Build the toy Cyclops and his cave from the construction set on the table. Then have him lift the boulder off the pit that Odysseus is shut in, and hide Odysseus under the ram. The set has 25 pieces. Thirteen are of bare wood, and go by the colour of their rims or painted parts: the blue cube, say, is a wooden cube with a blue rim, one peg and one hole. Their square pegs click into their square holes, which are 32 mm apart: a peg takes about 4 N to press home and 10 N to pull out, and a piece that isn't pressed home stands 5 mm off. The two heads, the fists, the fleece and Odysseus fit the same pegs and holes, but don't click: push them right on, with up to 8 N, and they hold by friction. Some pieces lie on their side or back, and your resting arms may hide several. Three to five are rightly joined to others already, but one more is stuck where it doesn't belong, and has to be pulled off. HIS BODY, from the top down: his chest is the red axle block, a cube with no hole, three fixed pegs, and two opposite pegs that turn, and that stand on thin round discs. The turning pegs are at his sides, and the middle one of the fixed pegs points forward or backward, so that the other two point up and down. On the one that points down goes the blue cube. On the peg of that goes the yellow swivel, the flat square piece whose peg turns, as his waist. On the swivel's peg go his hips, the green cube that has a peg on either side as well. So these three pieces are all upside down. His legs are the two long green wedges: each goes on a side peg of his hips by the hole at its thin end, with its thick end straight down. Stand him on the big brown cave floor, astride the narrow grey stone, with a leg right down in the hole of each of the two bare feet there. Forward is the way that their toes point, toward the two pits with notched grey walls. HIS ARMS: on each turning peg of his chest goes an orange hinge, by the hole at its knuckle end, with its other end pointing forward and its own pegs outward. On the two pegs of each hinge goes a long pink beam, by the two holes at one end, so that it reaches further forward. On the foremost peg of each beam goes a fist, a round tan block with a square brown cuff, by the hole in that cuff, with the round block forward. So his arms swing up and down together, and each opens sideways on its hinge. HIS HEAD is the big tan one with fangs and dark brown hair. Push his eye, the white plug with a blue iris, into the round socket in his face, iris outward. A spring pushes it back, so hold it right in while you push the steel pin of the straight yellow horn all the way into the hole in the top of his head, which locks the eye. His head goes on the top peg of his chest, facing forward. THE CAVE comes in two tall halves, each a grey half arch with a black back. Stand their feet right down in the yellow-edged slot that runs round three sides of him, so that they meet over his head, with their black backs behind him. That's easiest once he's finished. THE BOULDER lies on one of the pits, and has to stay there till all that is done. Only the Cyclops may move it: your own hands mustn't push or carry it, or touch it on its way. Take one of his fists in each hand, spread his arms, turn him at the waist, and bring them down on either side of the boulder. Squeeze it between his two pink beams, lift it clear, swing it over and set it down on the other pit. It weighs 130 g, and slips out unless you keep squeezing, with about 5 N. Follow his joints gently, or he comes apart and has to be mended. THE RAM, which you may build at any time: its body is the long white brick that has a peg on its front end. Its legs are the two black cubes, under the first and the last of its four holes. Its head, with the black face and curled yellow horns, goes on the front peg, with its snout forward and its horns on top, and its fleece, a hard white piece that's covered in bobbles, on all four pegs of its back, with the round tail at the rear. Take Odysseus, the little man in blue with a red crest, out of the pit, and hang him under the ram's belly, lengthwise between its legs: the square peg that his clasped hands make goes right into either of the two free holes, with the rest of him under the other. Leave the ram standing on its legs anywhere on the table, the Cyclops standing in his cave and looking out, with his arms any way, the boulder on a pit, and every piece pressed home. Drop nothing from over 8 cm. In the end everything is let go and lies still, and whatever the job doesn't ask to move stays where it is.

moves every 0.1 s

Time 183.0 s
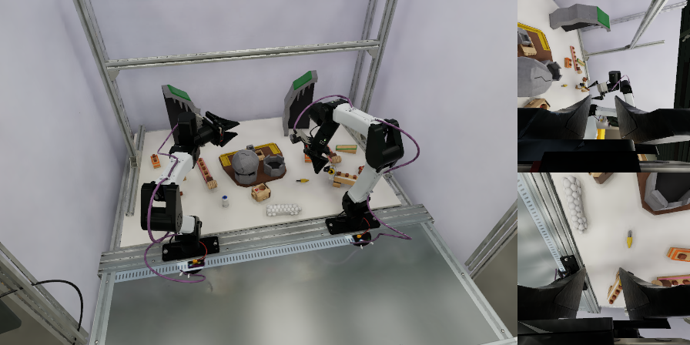C543 R554713482459590484503519598065 L480670492566506575518402492047

R476499501506502491500
R470499497507501492500
R470500497508502493500
R473501499508503494500
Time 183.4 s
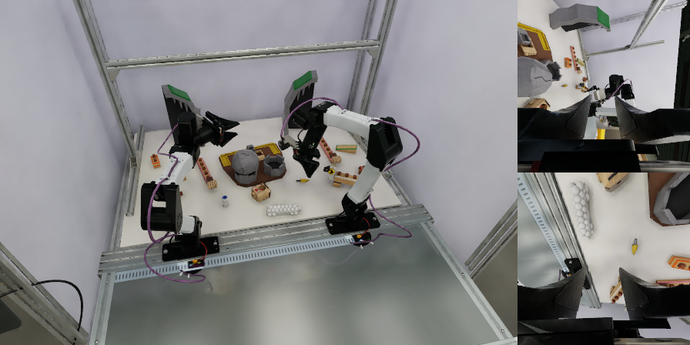C543 R544713475469594484498516599065 L480670492566506575518402492047

R469504494509502496500
R468507493509503496500
R469508495509503497500
R469515491509502498500
